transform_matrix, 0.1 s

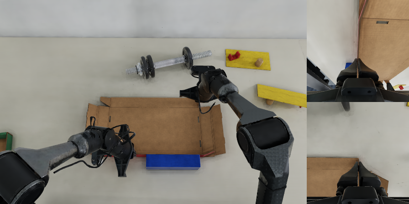R 434 -177 33, 19 1 -98, 2 -100 -1, 2. L 215 66 40, 3 -32 -95, 100 2 2, 3. Camera 11 0 909, 42 0 -91, 2 -100 1
right matrix: 0.982 0.018 0.186 0.434 0.016 -1.000 0.011 -0.177 0.186 -0.008 -0.983 0.033; gripper: 0.002
left matrix: -0.010 1.000 0.025 0.215 0.946 0.017 -0.324 0.066 -0.324 0.021 -0.946 0.040; gripper: 0.003

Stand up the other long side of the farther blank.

right matrix: 0.965 0.027 0.262 0.431 0.024 -1.000 0.014 -0.176 0.262 -0.007 -0.965 0.037; gripper: 0.000
left gripper: 0.000
